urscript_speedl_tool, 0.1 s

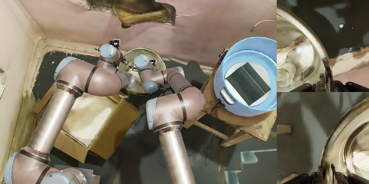R 126 1831 512, 37 92 -13, -76 38 53, 17. L -100 1825 663, 20 96 20, -83 5 55, 10. Camera 1369, 0 97 24, 100 0 0

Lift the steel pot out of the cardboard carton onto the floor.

speedl(in_tool([0.002, -0.017, 0.018, 0.10, 0.01, -0.02]), a=5) # right
rq_move(168) # right
speedl(in_tool([-0.003, 0.003, 0.000, 0.00, 0.00, 0.00]), a=5) # left
rq_move(167) # left
